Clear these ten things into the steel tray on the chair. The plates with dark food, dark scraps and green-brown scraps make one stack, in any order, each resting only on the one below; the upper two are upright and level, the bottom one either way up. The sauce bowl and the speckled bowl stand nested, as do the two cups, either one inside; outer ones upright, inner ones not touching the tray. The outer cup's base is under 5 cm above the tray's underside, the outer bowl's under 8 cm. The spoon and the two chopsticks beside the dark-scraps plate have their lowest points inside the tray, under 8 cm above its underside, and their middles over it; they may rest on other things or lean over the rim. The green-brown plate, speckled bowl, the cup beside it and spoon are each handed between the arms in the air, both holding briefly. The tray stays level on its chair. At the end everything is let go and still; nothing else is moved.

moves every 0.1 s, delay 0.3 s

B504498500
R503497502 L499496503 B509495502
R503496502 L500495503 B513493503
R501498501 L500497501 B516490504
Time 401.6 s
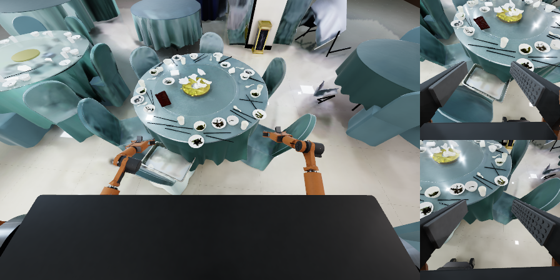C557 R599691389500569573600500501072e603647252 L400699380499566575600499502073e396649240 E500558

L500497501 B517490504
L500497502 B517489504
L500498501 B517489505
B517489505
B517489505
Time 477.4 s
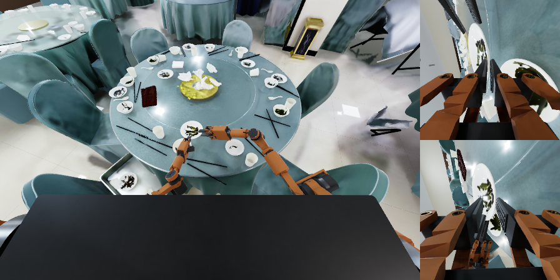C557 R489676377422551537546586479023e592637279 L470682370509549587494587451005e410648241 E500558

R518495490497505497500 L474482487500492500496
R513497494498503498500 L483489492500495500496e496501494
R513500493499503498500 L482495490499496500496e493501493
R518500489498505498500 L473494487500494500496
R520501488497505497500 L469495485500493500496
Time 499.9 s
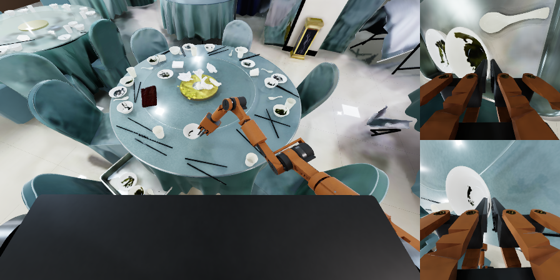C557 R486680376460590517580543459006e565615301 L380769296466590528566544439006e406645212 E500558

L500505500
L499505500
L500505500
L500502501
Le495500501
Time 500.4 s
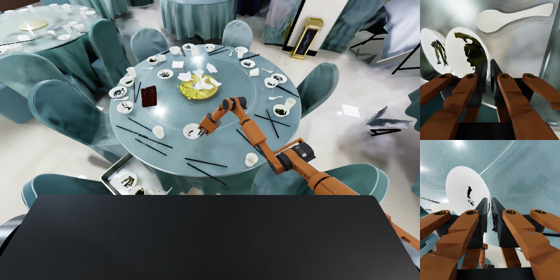C557 R486680376460590517580543459006e565615301 L380772296466590529566544439006e407645215 E500558

Le495500501
hold
hold
hold
L500501499500500500515
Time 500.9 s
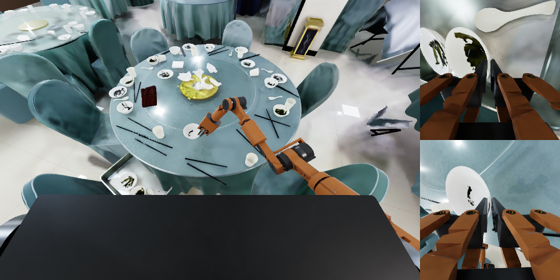C557 R486680376460590517580543459006e565615301 L380773297466590529566544439006e406646216 E500558

L500501499500500500515
L500500500500500500513
hold
hold
hold
hold
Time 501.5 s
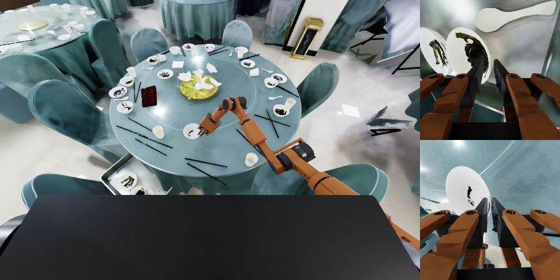C557 R486680376460590517580543459006e565615301 L380773297466590529566544439019e406645215 E500558

L504487496
L508474493
L505461494
L502451498
L497450509499500499509
L492452517498501498509
L490453524499501498506
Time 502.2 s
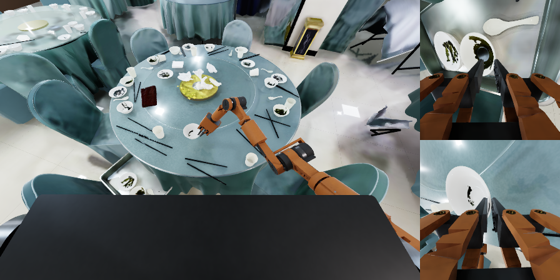C557 R486680376460590517580543459006e565615301 L382759296466590529566544439019e406644207 E500558

L490455526499501498500
L489454527499502498500
L489454527499502498500
L489454527498502498500
L489454528498502498500
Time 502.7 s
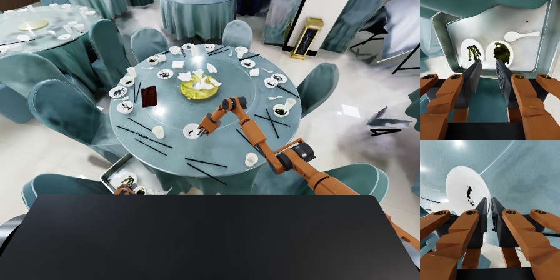C557 R486680376460590517580543459006e565615301 L377733306469591527566540436026e398643208 E500558

L489453529499502498500
L489453528499502498500
L489453528499501498500
L489453528499501498500e491498545
L489453529499502498500e492495548
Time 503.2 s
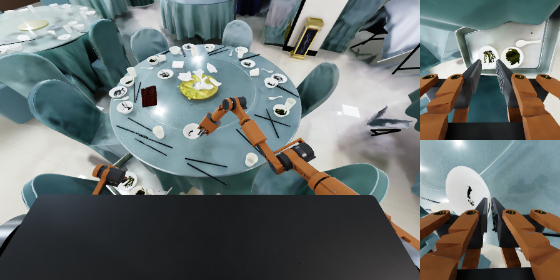C557 R486680376460590517580543459006e565615301 L371708321474594524564535432026e388644225 E500558

L489453529499502498500
L490461524
L493469519500501499500
L497484509
L499496503e504500506
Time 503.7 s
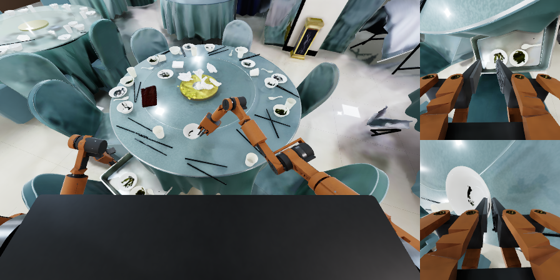C557 R486680376460590517580543459006e565615301 L365683335478595523563532429026e382642248 E500558

Le505501502
hold
hold
hold
L510503504499504499500e504501503
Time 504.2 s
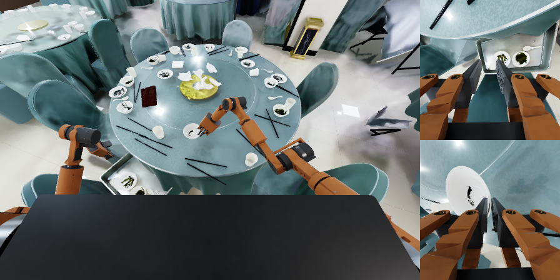C557 R486680376460590517580543459006e565615301 L364677339479595524563531429026e381640256 E500558

L538507517499514498500e514502510
L575510531500526497500e528504517
L607508539502536497500e541504523
L629499542504542497500e549501527
L640487538507544498500e552497530
L639476530510542499500e551493528
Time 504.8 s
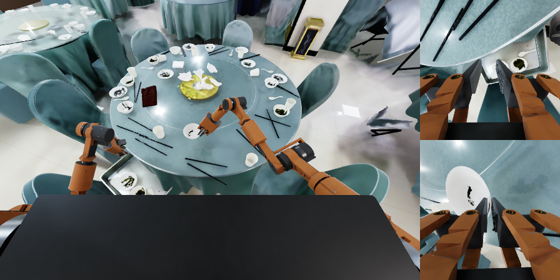C557 R486680376460590517580543459006e565615301 L387680348490596527540529413026e389641261 E500558

L624471520510538500500e546491524
L597472511510530501500e537491519
L558480505507517500500e522494510
L521492502502506500500e509497505
L503499501
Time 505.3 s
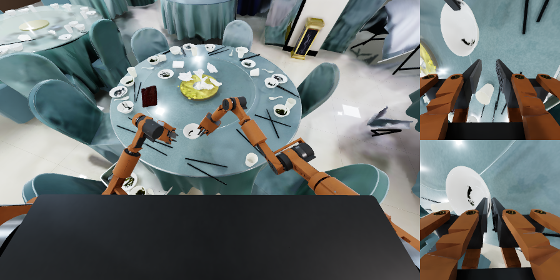C557 R486680376460590517580543459006e565615301 L457670365517591539468542415026e414639274 E500558

hold
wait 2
L500511504
L500521506
L500518505501499500500
L501514505e485500503
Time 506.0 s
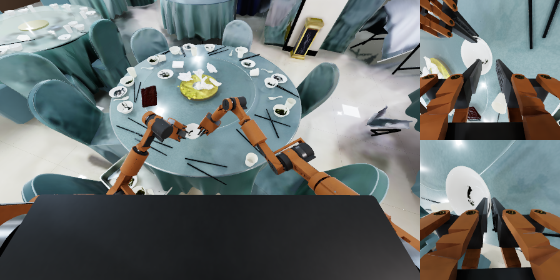C557 R486680376460590517580543459006e565615301 L467668366521589541460546421026e418637277 E500558

L502513505e483498507
L500510505
L501507503
L501505502
L501505502
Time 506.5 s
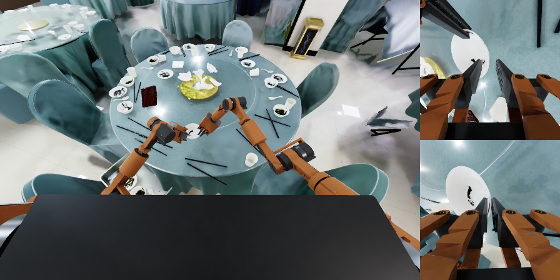C557 R486680376460590517580543459006e565615301 L467677369520589541460546421026e413638276 E500558

L502505502e492498505
L502504502e491497506
L500504503
L501505503
L501503502
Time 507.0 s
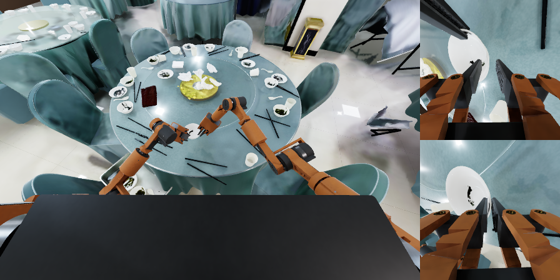C557 R486680376460590517580543459006e565615301 L468679370520589541460546420026e412638277 E500558

hold
hold
L500500500500500500474
L500500500500500500474
L500500500500500500485
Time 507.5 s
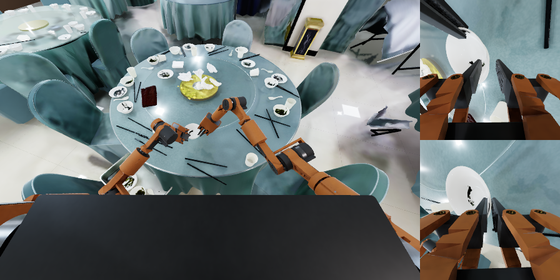C557 R486680376460590517580543459006e565615301 L468681371520589541460546421026e411637278 E500558

L500500500500500499494
L500500500500500500494
L500500500499500500494
hold
hold
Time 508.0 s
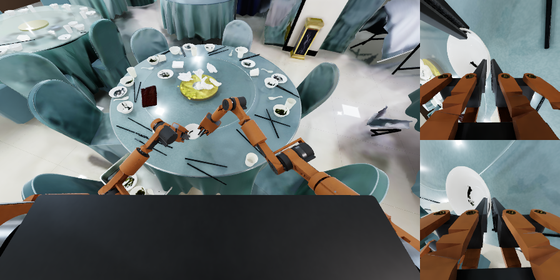C557 R486680376460590517581543459006e565615301 L468681371521589541460546421007e411637278 E500558

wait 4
R500500500500500500520
R500500500500500500520
R500500500500500500517
hold
hold
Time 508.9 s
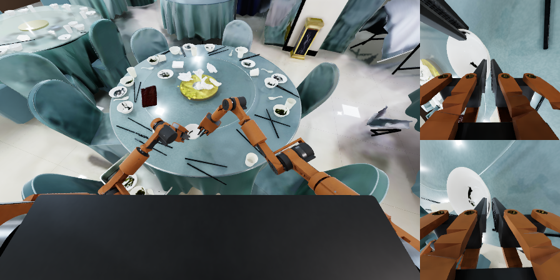C557 R486680376460590517580543459015e565615301 L468681370521589540460545420007e411637278 E500558

hold
hold
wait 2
R509490494501500500540
R519480489502499500540
R523479487502498499536
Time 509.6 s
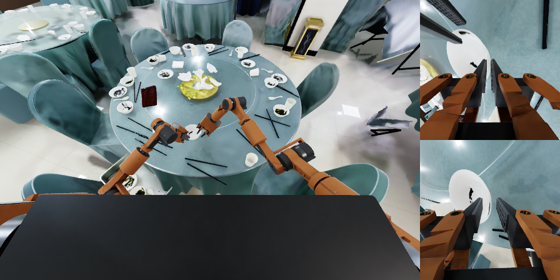C557 R486680376460590517580543459024e566616300 L468682370520590540460544420007e411637278 E500558

R514490493501499499517
R515501491503498499507 L495501486500491500494
R524505483506496499500 L490501472500483501494
R529507480506496498500 L489503466500483501494e505513472
R529507481505497498500 L489502468500483500494e503511474
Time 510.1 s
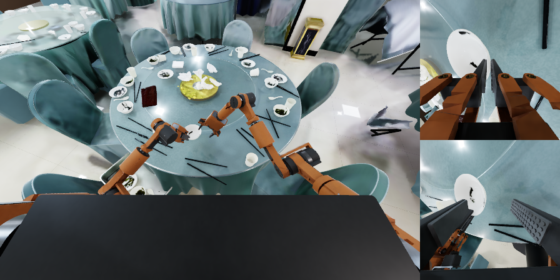C557 R494671372460589520581545463070e573621298 L467681370519589541463545419007e411638277 E500558

R529505482508494497500 L488502469500482501494
R530503482511492496500 L488501469500481501494
R530502482512492496500 L489502468499482500494
R530501482512492496500 L489502469499482500494e507505480
R530500482512492496500 L489503470500482501494e505504483
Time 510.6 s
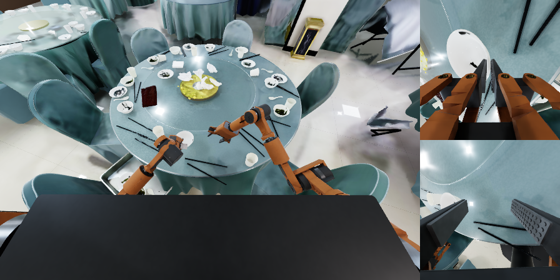C557 R509673363461587529586546478070e588632286 L461682353502589545492545411007e417644262 E500558

R530500482512492497500 L488502472500482501494
R530500483512493497500 L489502470500482501494
R530500482511493496500 L488503469500482501494
R526501485509493496500 L487504468499487500494e501503479
R522502488508494497500e526502472 L487503468499491500494e493504479
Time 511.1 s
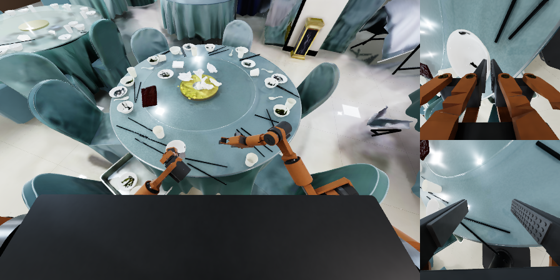C557 R525672354461581543591542502070e608639272 L455682337486589543524545414007e423646250 E500558

R520501488508495498500e524501471 L486503468500492500494
R520502488508495498500 L487504468500492500494
R521503489508495497500 L486505468500491501494
R521503489508495497500 L486505468500491501494
R520504489508495498500 L484507470499491500494
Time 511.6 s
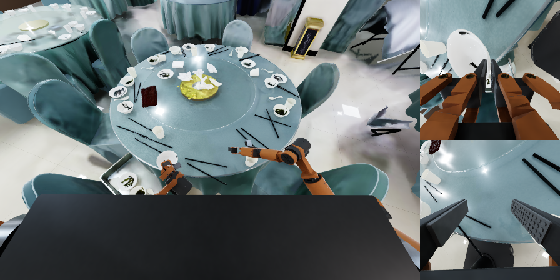C557 R537672346459575553591535521070e625640257 L448683320477589539543545422007e424647237 E500558

R521505489508495498500 L482509471499490500494
R521506488508494497500 L481510472500490500494
R520507489508494497500e523488470 L479514476500490500494
R520507490508495497500e521487470 L477517479499490501494e495496474
R519507489508495498500 L477518481499490501494e495496476
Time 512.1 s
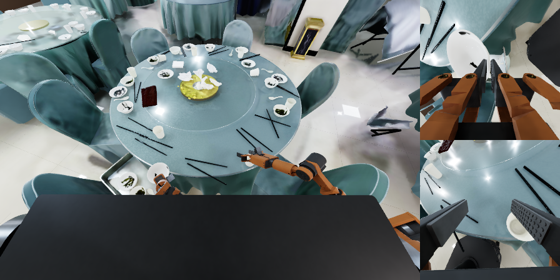C557 R548673341457567560590526535070e641635243 L440687304470589534556545431007e422647223 E500558

R520508489508494497500 L477521486500495500494
R521509489508494497500 L476522491
R520509491508495498500 L475522491
R520510491508495498500e518482484 L476523494
R519509490508494497500 L476525497
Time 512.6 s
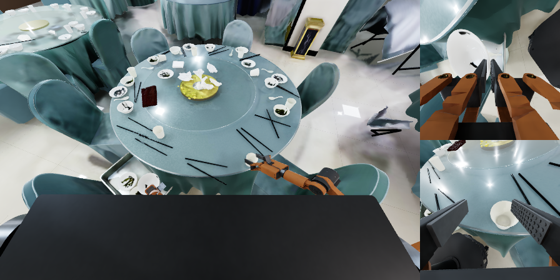C557 R558676336453559565586515549070e655626230 L427696294465589529565546439007e415645211 E500558

R519509490507495498500 L476525498
R513507494505497498500 L477525500
R508504497503498499500 L477525502
R505502498 L476524502
R503502499 L476524502
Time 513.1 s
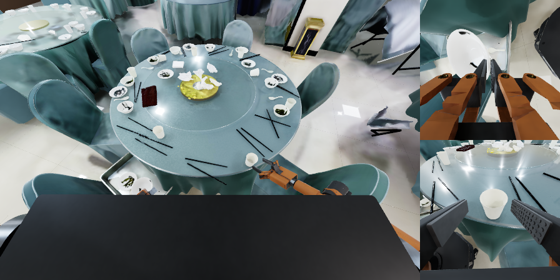C557 R568681330448552568581503559070e665615223 L415709293465589529566545440007e401644205 E500558

L477525503
L477525503
L477525503
L477525503e489498502
L477524503e491498503
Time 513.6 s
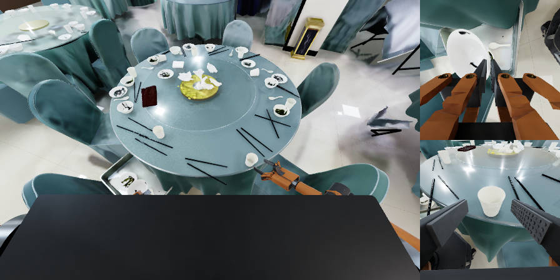C557 R569682330447551568580502560070e667613223 L402723294465589529566545440007e390642205 E500558

L478524503
L477525503
L477525503
L482525503
L487524502
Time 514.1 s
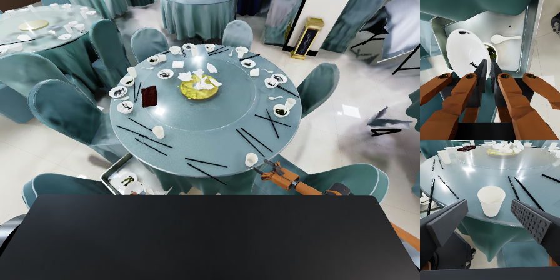C557 R569682330447551568580502560070e667613223 L390737295465589529566545439007e384640206 E500558

L490520502
L493516502
L494513501
L497507501
L499506500
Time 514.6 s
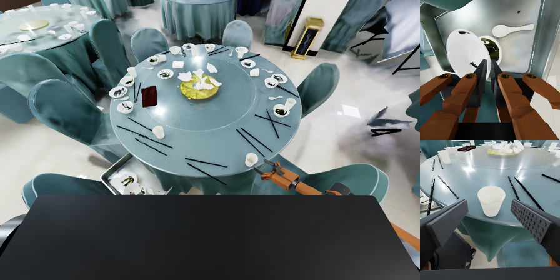C557 R569682330447551568580502560070e667613223 L382749296465589529565545439007e380640210 E500558

L499507500
L499506501
L500506500
L500506500
L500505500
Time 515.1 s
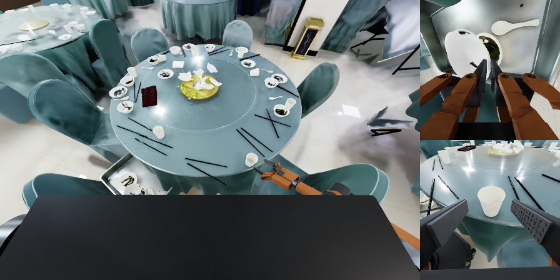C557 R569682330447551568580502560070e667613223 L380753296465589529565545439007e380641211 E500558

L500505500
L500505500
L500502501
hold
hold
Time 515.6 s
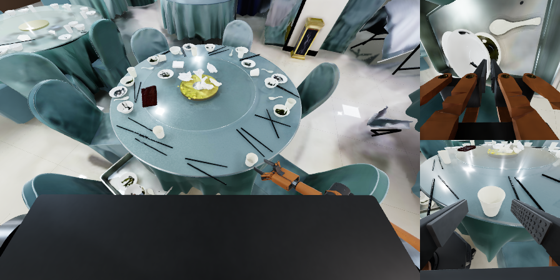C557 R569682330447551568580502560070e667613223 L380756296465589529565545439007e382641213 E500558

hold
L500513500
L500527500499499500494
L500522500
L501513502
L500507501
hold
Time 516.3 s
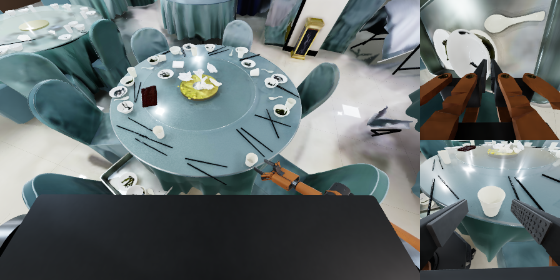C557 R569682330447551568580502560070e667613223 L380764296465589528566545439007e384643216 E500558

L500500500500500500514
L500500500501500500514
L500500500500500500512
hold
hold
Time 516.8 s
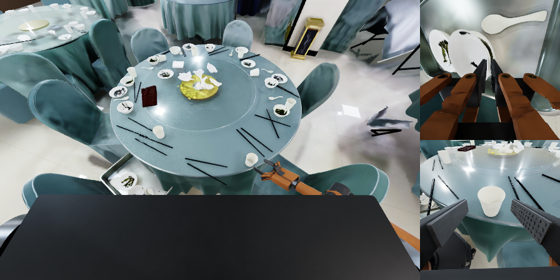C557 R569682330447551568580502560070e667613223 L380766297465589529566545440012e385643218 E500558

hold
hold
L504487496
L508474493
L505461496
L502450499
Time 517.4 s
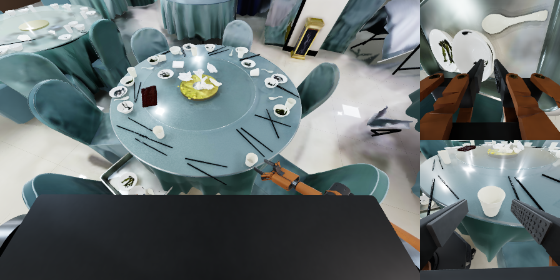C557 R569682330447551568580502560070e667613223 L380765297465589528566545440018e384643217 E500558

L496450510499503498506
L492454519497507497506
L489454525496508497500
L489455528496508497500e472492522
L489455529496508497500e474492525
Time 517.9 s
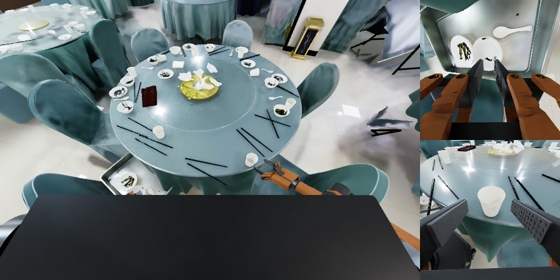C557 R569682330447551568580502560070e667613223 L381742298468590528564543436021e377639211 E500558

L489455529496508497500
L488455530496508497500
L489455530496508497500
L489455530497508497500
L488455530497508497500
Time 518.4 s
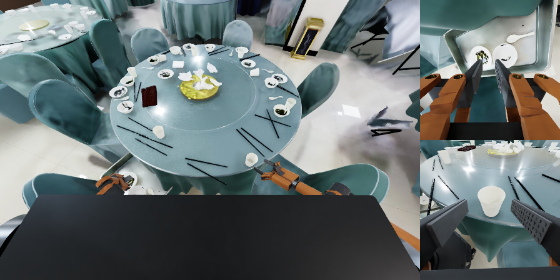C557 R569682330447551568580502560070e667613223 L375717313477594524555533423023e360633224 E500558

L488454530496509497500
L489454531496509497500e484480540
L489454530496508497500e488481539
L490454530496507497500
L489453531497508497500
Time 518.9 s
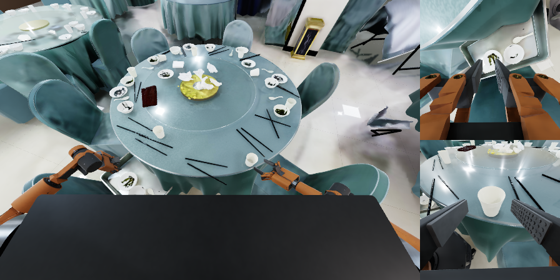C557 R569682330447551568580502560070e667613223 L369693329486597520542524413023e345622244 E500558

L489453530497509497500
L493470519498505498500
L498487509
L500497502
hold
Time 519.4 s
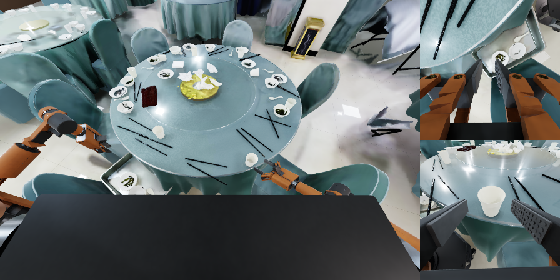C557 R569682330447551568580502560070e667613223 L364669345495599516530516406023e339610264 E500558

hold
hold
L508504504499500499500e504502507
L527514516498499497500e516507521
L551522531497497495500e531511539
L573522543498498495500e544509554
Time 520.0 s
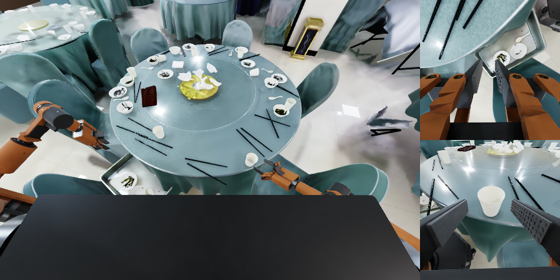C557 R569682330447551568580502560070e667613223 L363667346495599515529516406023e340608268 E500558

L587515550e554501562
L589505552501502501500e559491564
L581494549502504504500e558483559
L563488539504504505500e548481545
L538489524503502503500e529486526
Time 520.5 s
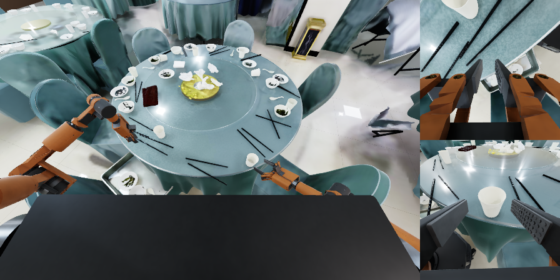C557 R569682330447551568580502560070e667613223 L397677366500599511533510406023e359611290 E500558

L514495510e511494510
L502499502
hold
hold
hold
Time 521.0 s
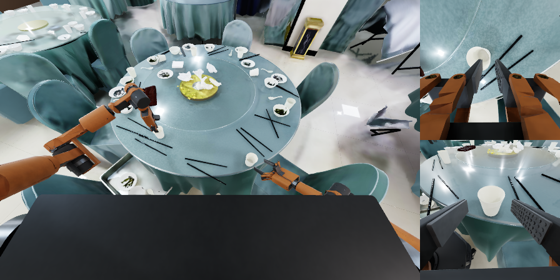C557 R569682330447551568580502560070e666614224 L420674380496599515529515405023e377605307 E500558

R499514505501500499500 L498515501
R498527509502499498500 L495529502501501500500
R494523510 L496527501
R493516512 L498521501
R491511512 L499516501
R491508511 L499514501
R491508511 L499508501
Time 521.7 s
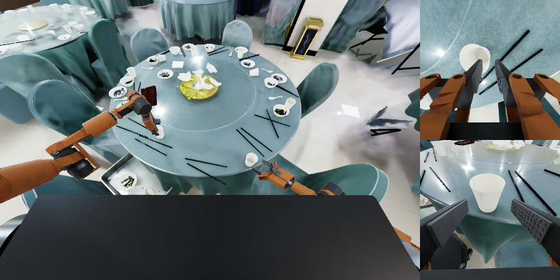C557 R569691333448551569580499560070e664617227 L418683380496599515528516405023e377608305 E500558

R492508511
R493505508
R495503506
R498502503
hold
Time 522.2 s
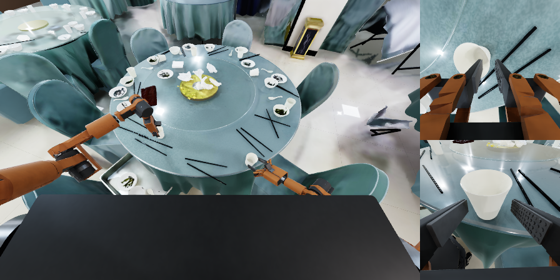C557 R565695339448551569580499560070e660622233 L418688381496599515528516405023e378609305 E500558

R500501500500500500474 L500500500500500500477
R500501500500500500474 L500500500500500500477
R499500500500500500482 L500500500500500500488
R500500500500500500489
R500500500500500500489
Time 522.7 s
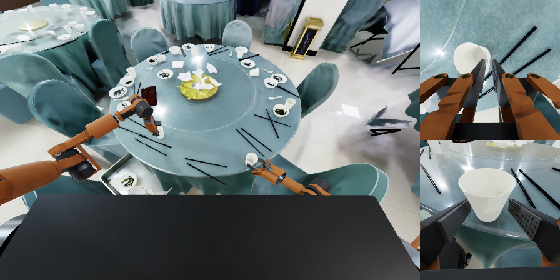C557 R564696340448551569580499560060e659623234 L418688381496599515528516405008e378609305 E500558

R500500500500500500489
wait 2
R500494500 L500494500
R500488500 L500488500
R500481500 L500481500
R500476500 L500476500
R500486500 L499485501
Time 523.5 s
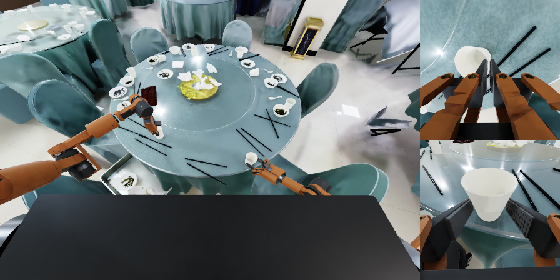C557 R563695340448551569579500561057e659623234 L418687381495599515528516405003e378608305 E500558

R501497500 L499497501
hold
hold
hold
hold
